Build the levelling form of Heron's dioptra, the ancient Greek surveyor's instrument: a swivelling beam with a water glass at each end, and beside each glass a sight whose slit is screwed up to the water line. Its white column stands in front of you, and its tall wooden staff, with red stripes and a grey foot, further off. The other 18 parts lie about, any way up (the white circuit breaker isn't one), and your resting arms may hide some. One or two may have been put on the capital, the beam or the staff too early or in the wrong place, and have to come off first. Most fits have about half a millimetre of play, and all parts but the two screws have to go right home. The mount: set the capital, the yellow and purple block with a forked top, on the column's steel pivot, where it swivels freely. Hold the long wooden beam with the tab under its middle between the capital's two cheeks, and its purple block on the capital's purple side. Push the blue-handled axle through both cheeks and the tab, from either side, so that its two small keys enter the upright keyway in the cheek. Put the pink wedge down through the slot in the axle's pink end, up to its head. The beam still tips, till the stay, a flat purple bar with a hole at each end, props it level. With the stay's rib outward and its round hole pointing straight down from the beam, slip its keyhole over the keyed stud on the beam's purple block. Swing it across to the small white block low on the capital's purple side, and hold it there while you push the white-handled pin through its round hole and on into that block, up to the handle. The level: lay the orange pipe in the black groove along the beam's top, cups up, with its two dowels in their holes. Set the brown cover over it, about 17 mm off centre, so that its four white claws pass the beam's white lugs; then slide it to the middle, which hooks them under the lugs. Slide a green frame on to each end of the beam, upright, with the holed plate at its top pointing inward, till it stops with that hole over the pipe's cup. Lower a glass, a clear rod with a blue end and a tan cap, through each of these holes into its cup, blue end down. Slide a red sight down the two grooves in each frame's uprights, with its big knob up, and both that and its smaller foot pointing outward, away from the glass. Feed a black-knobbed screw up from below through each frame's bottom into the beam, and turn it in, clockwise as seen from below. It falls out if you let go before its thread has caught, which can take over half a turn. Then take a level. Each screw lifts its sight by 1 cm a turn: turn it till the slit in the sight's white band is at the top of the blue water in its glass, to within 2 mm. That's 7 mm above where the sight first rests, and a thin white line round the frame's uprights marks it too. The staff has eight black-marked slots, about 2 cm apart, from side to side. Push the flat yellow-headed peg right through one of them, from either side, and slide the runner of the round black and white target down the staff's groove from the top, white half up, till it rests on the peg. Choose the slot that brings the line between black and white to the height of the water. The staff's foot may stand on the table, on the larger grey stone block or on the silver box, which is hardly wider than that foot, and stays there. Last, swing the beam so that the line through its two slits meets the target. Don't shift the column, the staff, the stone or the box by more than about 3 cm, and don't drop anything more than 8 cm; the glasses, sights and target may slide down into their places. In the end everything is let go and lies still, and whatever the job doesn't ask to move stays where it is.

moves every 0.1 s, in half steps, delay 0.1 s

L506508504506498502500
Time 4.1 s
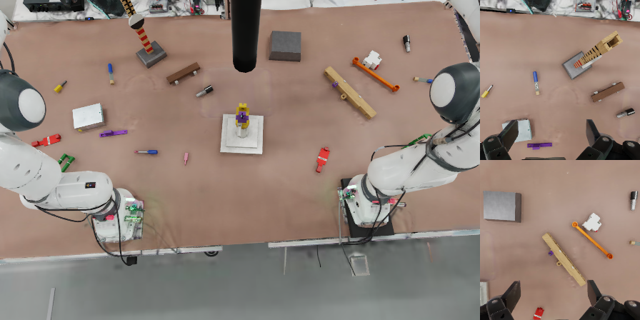C573 R624678447500600499600500503083e630621328 L362679445501599512599497514084e367623318

L509516509510496505500
L527542518525488512500
L541564521537480520500
L557586518550474527500
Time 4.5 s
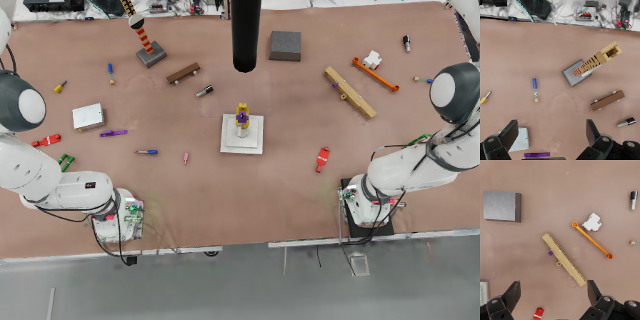C573 R624678447500600499600500503083e630621328 L364682451498598520598498517084e367623317

L568596508558470532500
L566594502560472532500
L551570487545480521500
L541558489539484517500
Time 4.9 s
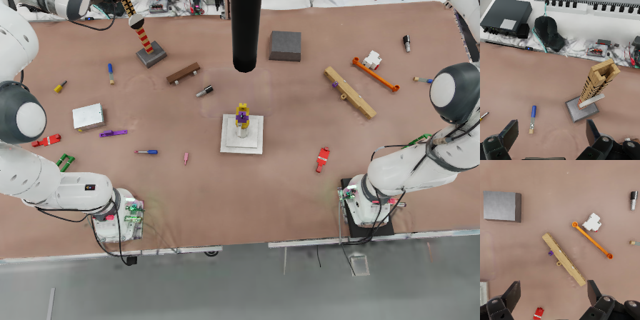C573 R624678447500600499600500503083e630621328 L373697458477586545594507533084e370621312

L524536494533486514500
L526536504537484516500
L532534508533486514500
L541552517537484514500
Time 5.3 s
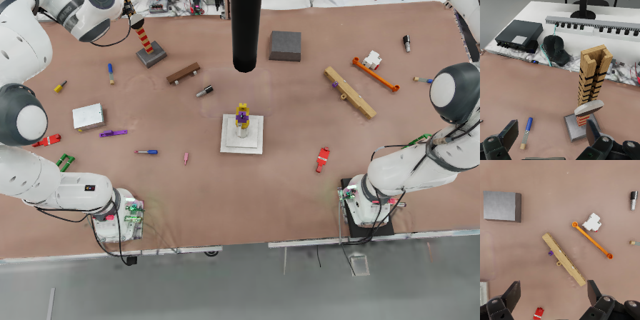C573 R624678447500600499600500503083e630621328 L378705458465574558590509543084e372621312

L539548521533488512500
L542564529539482517500
L533546524531484514500
L546556535543480521500
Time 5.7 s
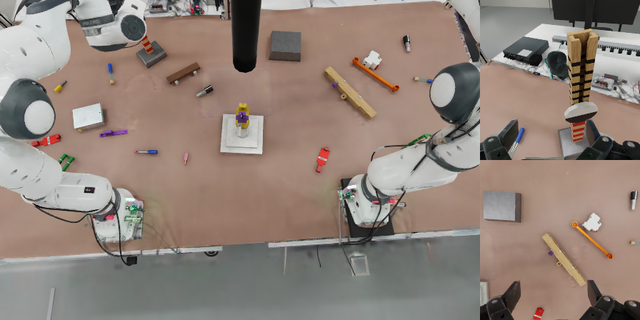C573 R624678447500600499600500503083e630621328 L383714460456560567586507551084e374624318

L551556545549478523500
L557564554554476526500
L555558550545482521500
L543544547535488514500
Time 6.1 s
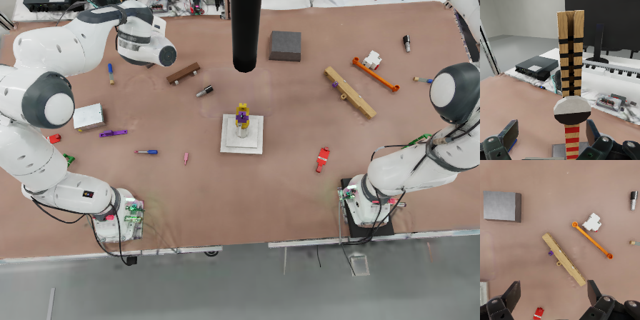C573 R624678447500600499600500503083e630621328 L389724463441538572578504562084e381630329

L524518540522494507500
L506494530514496505500
L499478522510498503500
L497472516508500503500
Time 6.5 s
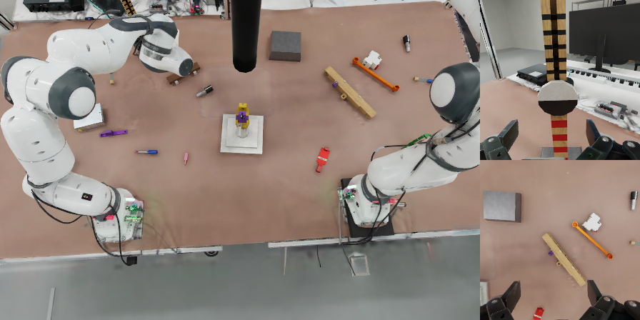C573 R624678447500600499600500503083e630621328 L394731467437529572575502566084e387638338

L497478510508502503500
L497482508506502502500
L498486504
L498490502
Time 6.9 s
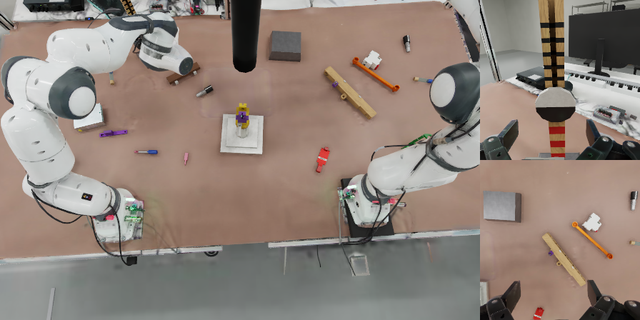C573 R624678447500600499600500503083e630621328 L394729468437527573576501566084e387638338

L500492500
L500496500
hold
hold
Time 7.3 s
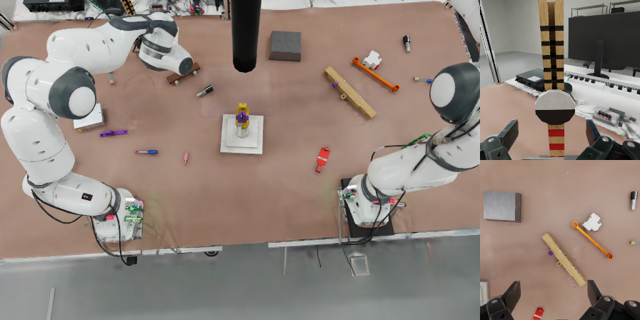C573 R624678447500600499600500503083e630621328 L393728469437526573576500565084e386638338

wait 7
L496502502
L494502506
L487506515
L480508525
L476512533
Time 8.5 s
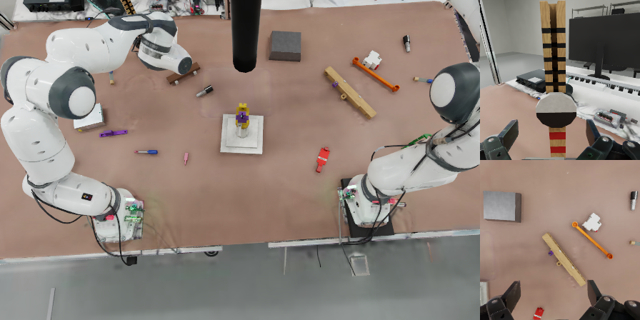C573 R624678447500600499600500503083e630621328 L391728469436525573575501566084e386638338

L475518541
L477524545
L479528547
L481532547
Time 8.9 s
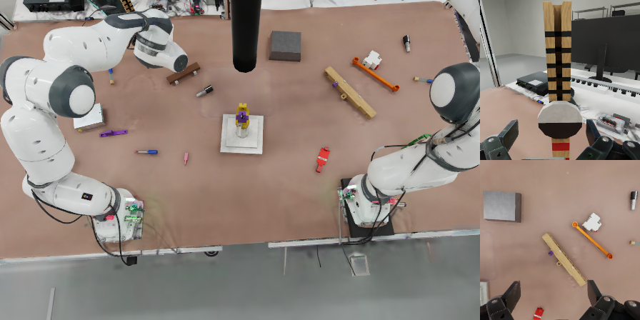C573 R624678447500600499600500503083e630621328 L388727472436524573575500566084e385638339

L483534545
L487532541
L492530538
L496526532
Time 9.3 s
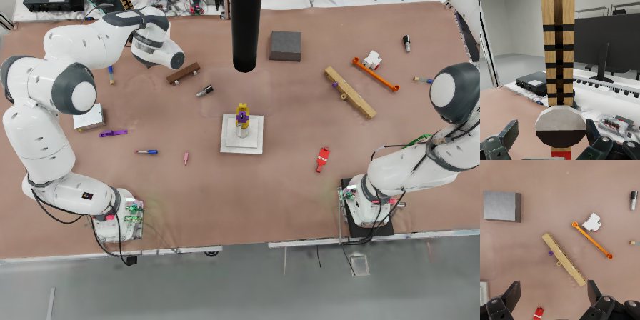C573 R624678447500600499600500503083e630621328 L384728476436524573575500566084e385640341

L500524528
L502522524
L503522522
L503522520
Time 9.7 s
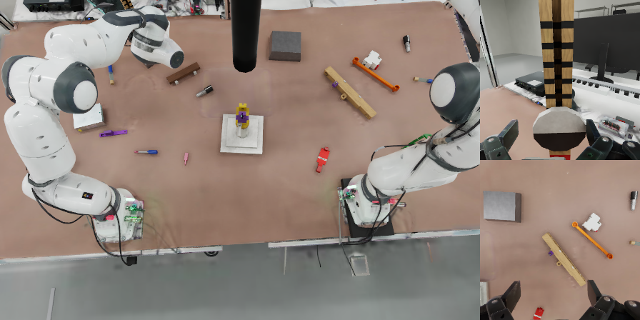C573 R624678447500600499600500503083e630621328 L384729477436524573575500566084e384641342

L501522520
L501518518
L501514514
L501506508
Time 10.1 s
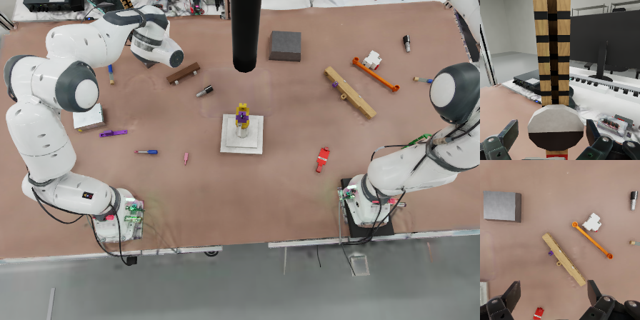C573 R624678447500600499600500503083e630621328 L383731479437526573576500565084e384642344

L504500502
L504496498
L504496496
L500496494
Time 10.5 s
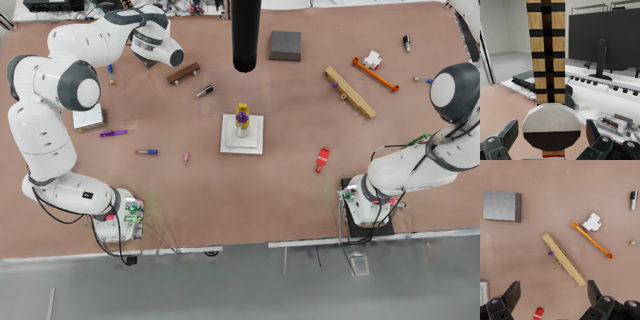C573 R624678447500600499600500503083e630621328 L384732480437526573576500565084e384643345

L498496494
L496496494
L496496494
L496496494
L498496494
L498496494
L498496494502498502460
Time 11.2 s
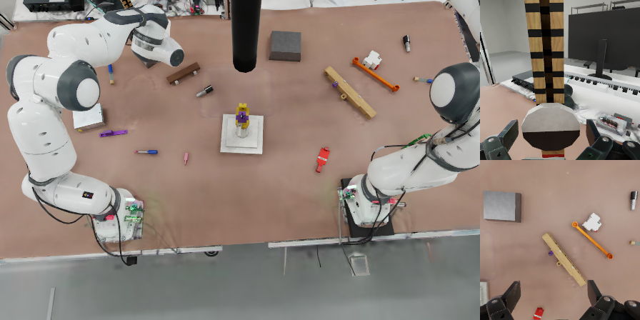C573 R624678447500600499600500503083e630621328 L384732480437526573576500565084e384643345

L498496494502498502460
L498496494502498502460
L500498496500500500460
L500498496500500500460
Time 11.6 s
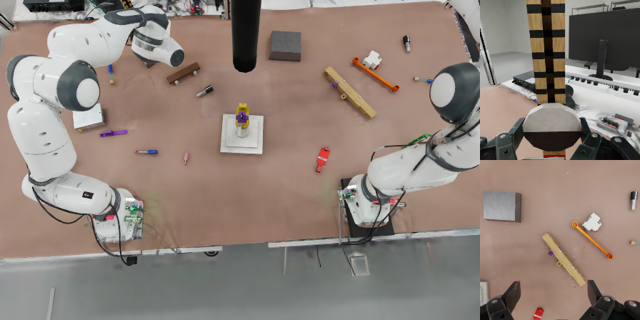C573 R624678447500600499600500503083e630621328 L384732480437526573576500565068e384643345

L500498496500500500460
L500498496
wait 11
L502496498
L502494498
L502486498
L502478498
L500470498
L500462498
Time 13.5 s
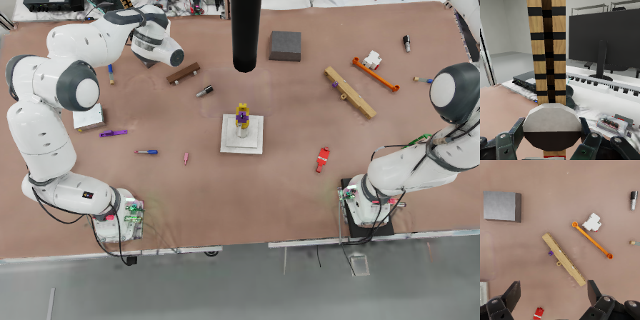C573 R624678447500600499600500503083e630621328 L384731480437525573576500565068e384642344

L500460498
L500462498
L500464498
L500466498
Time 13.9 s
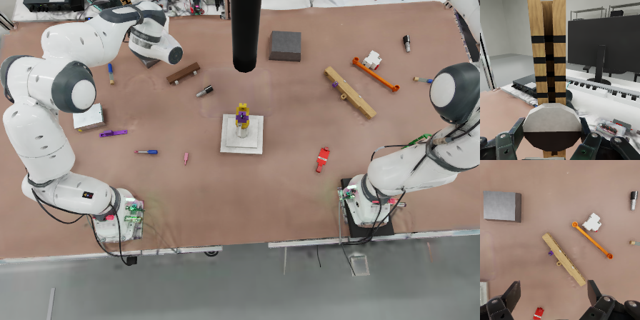C573 R624678447500600499600500503083e630621328 L384725480437524574576500565068e384640342

L500472498
L500474500
L500482500
L500488500
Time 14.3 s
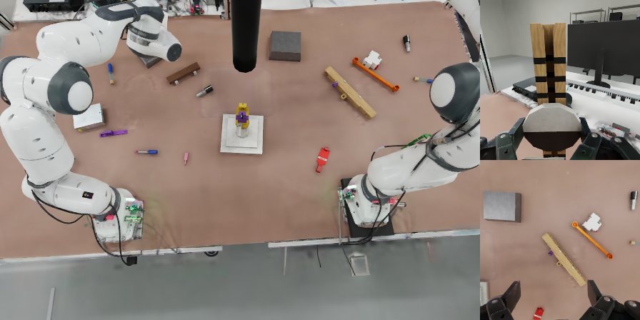C573 R624678447500600499600500503083e630621328 L384720480437524574576500565068e383638340

L500494500
hold
hold
hold
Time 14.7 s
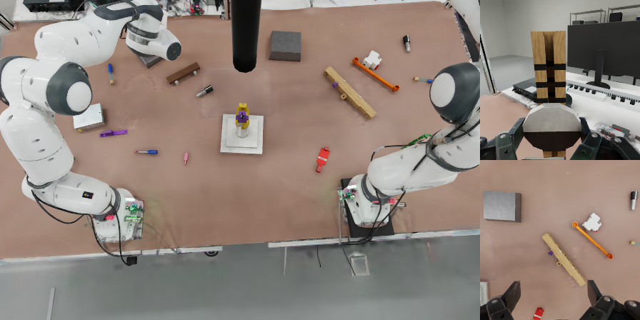C573 R624678447500600499600500503083e630621328 L384719479437524574576500565068e383638340

hold
hold
L496500504
L496500504
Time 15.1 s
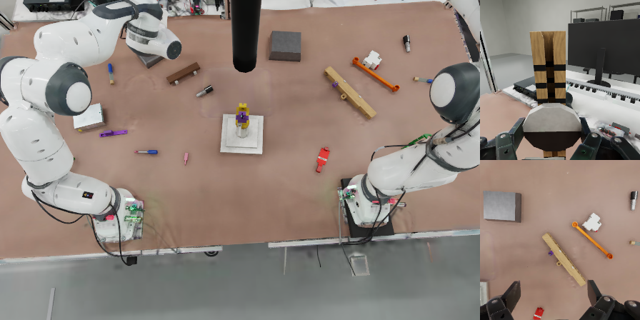C573 R624678447500600499600500503083e630621328 L384719479437525574576500565068e383637339

L496500504
L496498504
L496494504
L494484506
L494474506
L493460508
L491446509
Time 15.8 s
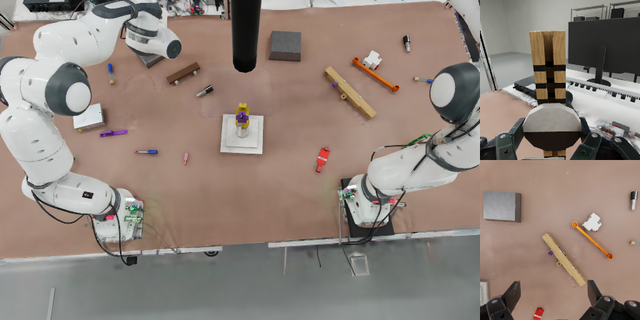C573 R624678447500600499600500503083e630621328 L384719479437527573576501565068e383637339

L491430509
L491426509
L493432508
L495436508
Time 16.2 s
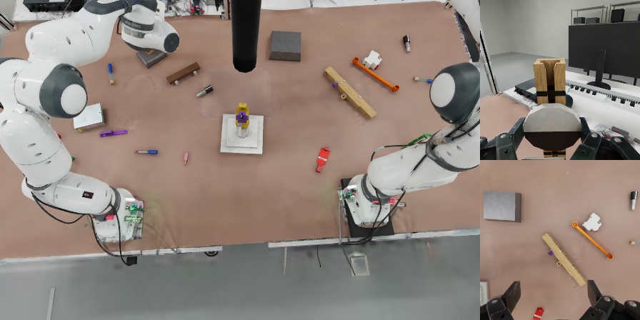C573 R624678447500600499600500503083e630621328 L384710479437526573576501565068e382635336

L495440508
L493442508
L493440508
L493440508
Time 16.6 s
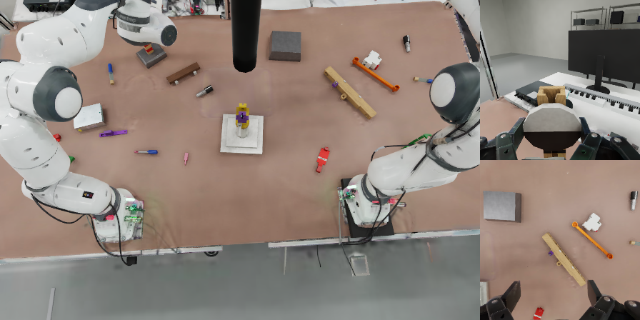C573 R624678447500600499600500503083e630621328 L384702479437526573576501565068e381632333

L493440510
L493442510
L491442509
L493444510
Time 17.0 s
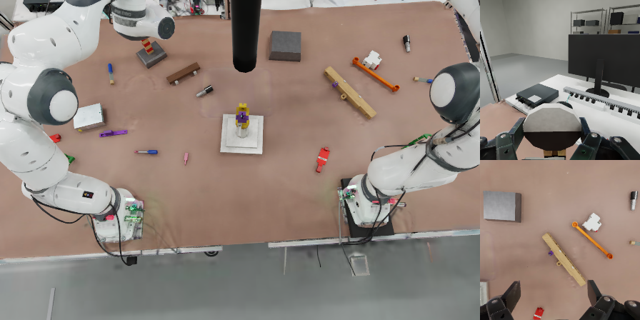C573 R624678447500600499600500503083e630621328 L384694479437526573576501565068e380630330

L491446509
L493446512
L491448511
L491450511
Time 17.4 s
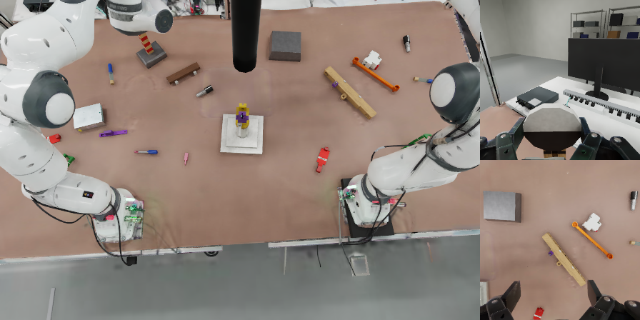C573 R624678447500600499600500503083e630621328 L384686479437526573576501565068e380629327

L493460512
L497472512
L497488516
L497500518
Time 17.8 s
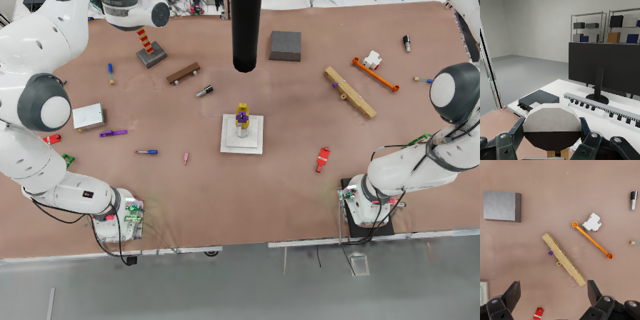C573 R624678447500600499600500503083e630621328 L384679478437526573576501565068e379627325

L495506520
L495508520
L495508520
L497508520
L501508518
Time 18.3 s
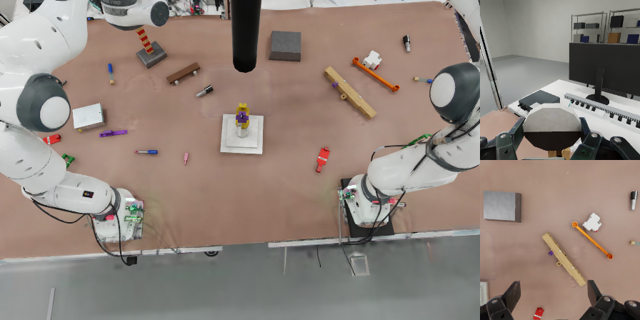C573 R624678447500600499600500503083e630621328 L383679478437526573576501565068e379627325

L503506518
L503504514
L503500510
L502498504
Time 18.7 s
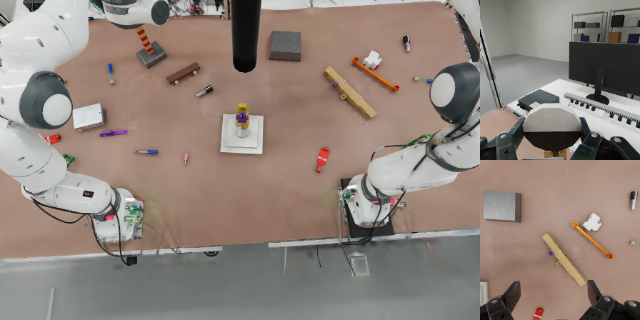C573 R624678447500600499600500503083e630621328 L383681480437526573576500566068e379628327

L500496500
L500494496
L498496496
L498496496
L498496496
L498496496
L498496496
L500496496
L500496496
L505494492
L507490486
L514498471496498496490
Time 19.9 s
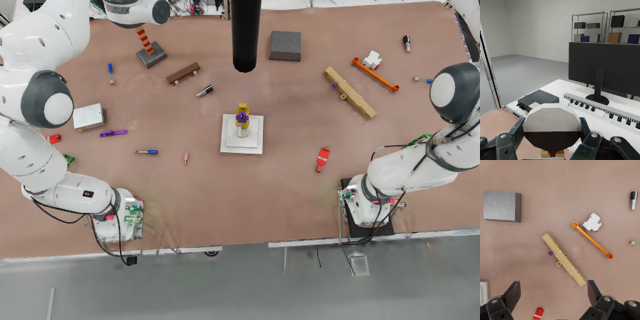C573 R624678447500600499600500503083e630621328 L384681481437526573575500566068e379629327

L517504457493498492490
L514540435485492477490
L506574414476488466490
L492610401469484454490
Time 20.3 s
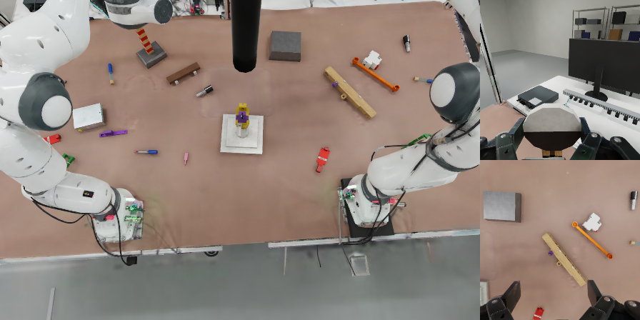C573 R624678447500600499600500503083e630621328 L387682477437531571574498567068e379628325

L485634397465482446490
L480648399464482442490
L478652400464482440490
L480650401464482438490
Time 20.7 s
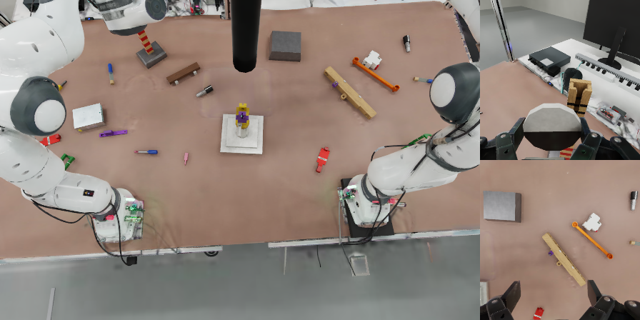C573 R624678447500600499600500503083e630621328 L385702464442558557566493575068e377626322

L484648401466482438490
L486644401466482438490
L488640401466480438490
L488638401468480438490
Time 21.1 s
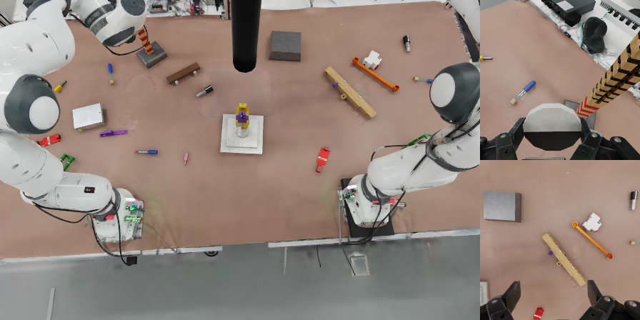C573 R624678447500600499600500503083e630621328 L382726450459583537556491582068e374625321

L488636405468478438490
L490636409470478438490
L490638413470476438490
L493642421470476440490
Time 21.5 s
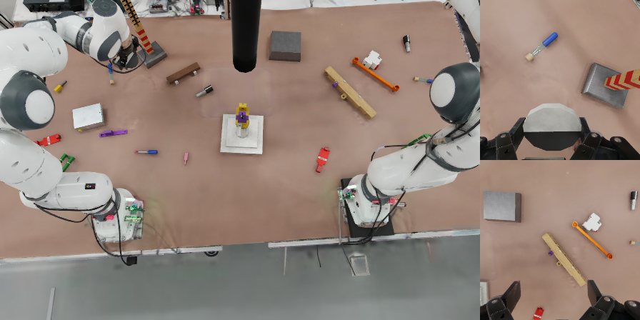C573 R624678447500600499600500503083e630621328 L380747434484598516545493589068e370625322

L493644427470476442490
L496640442473476448490
L497634452477478452490
L500614472486482465490
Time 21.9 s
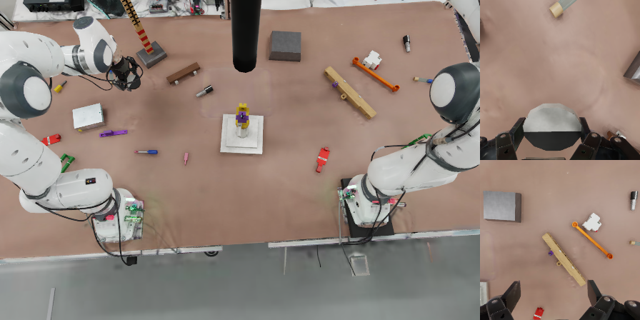C573 R624678447500600499600500503083e630621328 L378768421512599497535499594068e364629329

L503596486492484473490
L506564502497486484490
L507538512501490490490
L507516520502490494490
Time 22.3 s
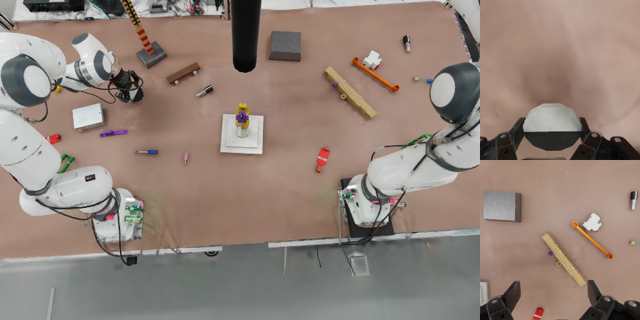C573 R624678447500600499600500503083e630621328 L377783415523597490531502595068e359635337

L505504522504492494490
L503500520504490496490
L503502518504490496490
L501502516504490496490
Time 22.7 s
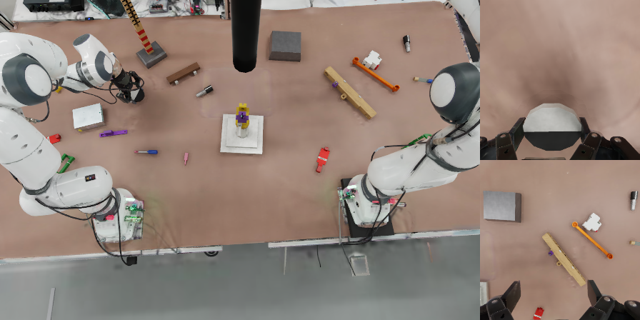C573 R624678447500600499600500503083e630621328 L377784416524597490531502595068e358636338

L501502516504490496490
L501504512502494496490
L499504508
L500504506
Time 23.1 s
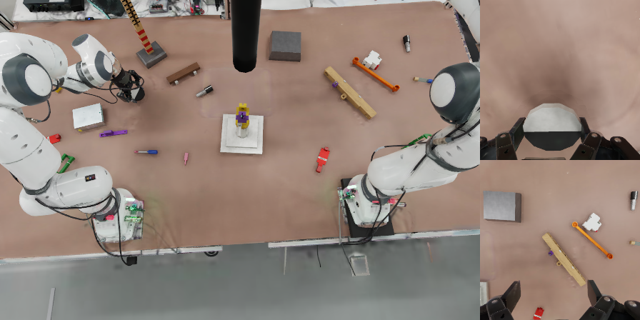C573 R624678447500600499600500503083e630621328 L378784417525596492528500596068e358636339

L498504504
L498502504
hold
hold
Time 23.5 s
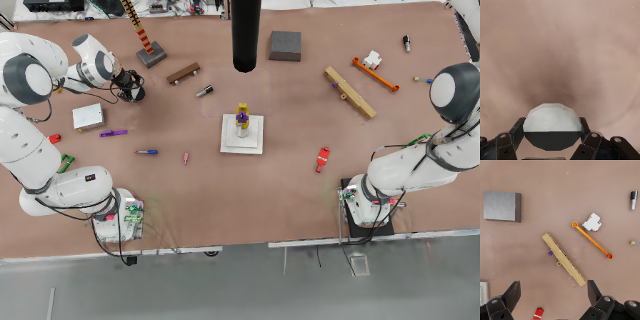C573 R624678447500600499600500503083e630621328 L378784418526596493527500596068e358637339

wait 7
L500506498
L500514498
L500522498
L500528498
L500526502
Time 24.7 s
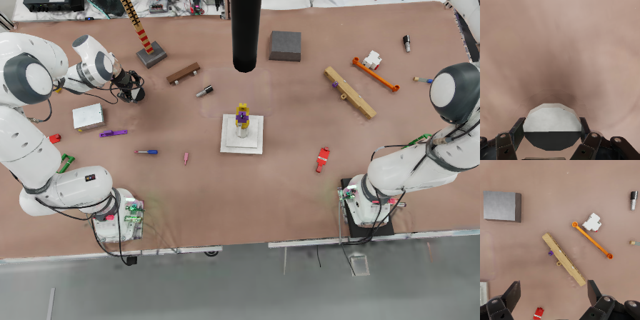C573 R624678447500600499600500503083e630621328 L378786417526596492528500596068e358638340

L500522504
L502518506
L502514506
L502510506
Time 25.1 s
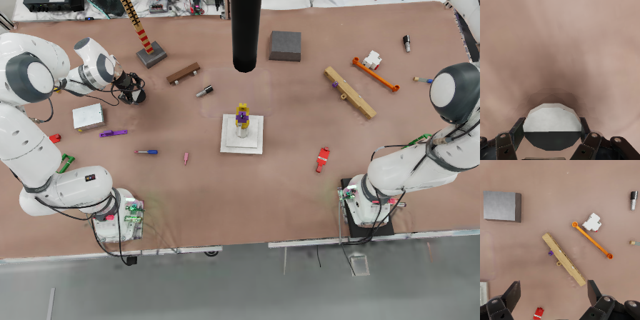C573 R624678447500600499600500503083e630621328 L378789417527596492528501596068e357639342

L502508506
L502506506
L500504506
L500504506
L502504506
L502504504
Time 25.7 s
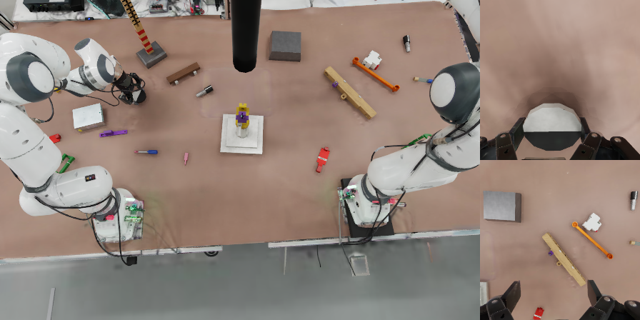C573 R624678447500600499600500503083e630621328 L377789417527596492527500596068e357640342

L502504502
hold
hold
hold
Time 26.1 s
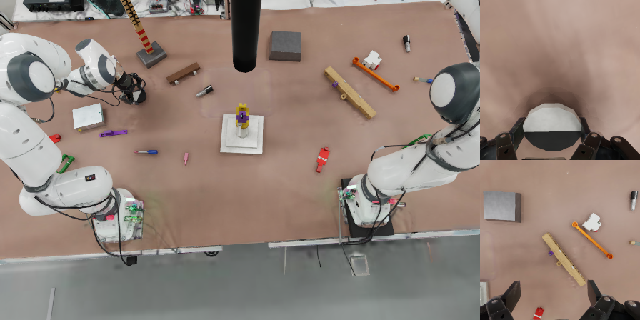C573 R624678447500600499600500503083e630621328 L378790418526596493528500596068e357640343

hold
hold
L498500500500498500515
L498500500500500500515
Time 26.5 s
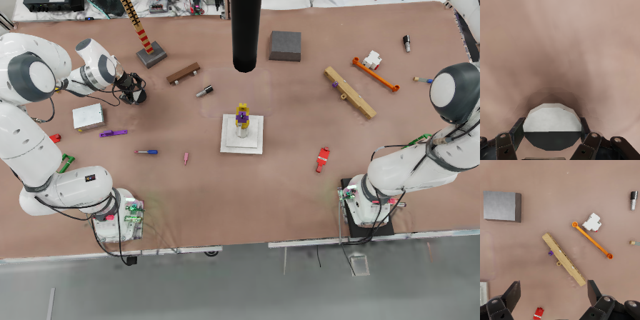C573 R624678447500600499600500503083e630621328 L378790418526596493528500596068e357640343

L500498500500500500515
L500498498500500500512
hold
hold
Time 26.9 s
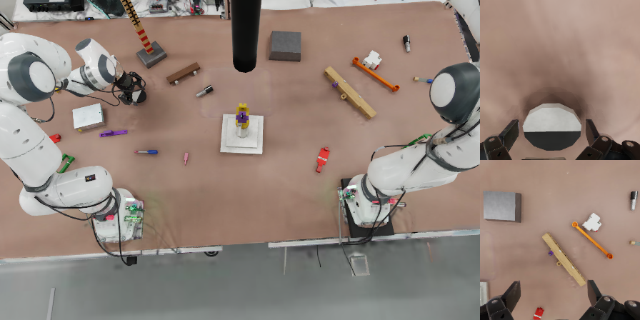C573 R624678447500600499600500503083e630621328 L378790418526596493528500596083e357640343

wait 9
R490496493500494498470 L498492498
R483492485500488496470 L496486500
R456486463499472492470 L496466500
R434476442499458488486 L496448500498500498500
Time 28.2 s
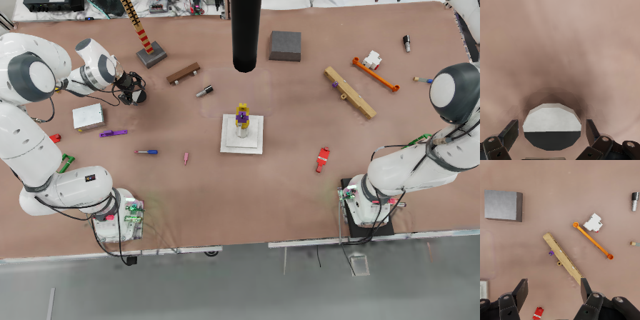C573 R622678447500600499600500506060e630621328 L378790418526596493528500596084e357640342

R411472414497442482500 L512426493495498492500
R399470393500432476500 L529410486491498487500
R395480381500424474500 L564402478487498477500
R398490377500422474500 L592402472484498469500
